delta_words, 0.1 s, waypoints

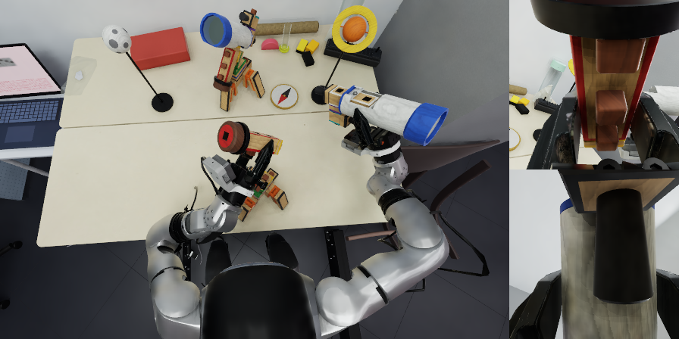R 229 396 244, -50 -53 68, -75 -12 -65, 60. L 16 399 165, 49 -29 83, 64 -52 -56, 31. Camera 703, 0 96 27, 100 0 0

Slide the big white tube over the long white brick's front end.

R left 16 down 5 near 6 tipaway 2 ccw 3 tipright 3 close 13 L right 1 up 1 tipaway 0 close 12
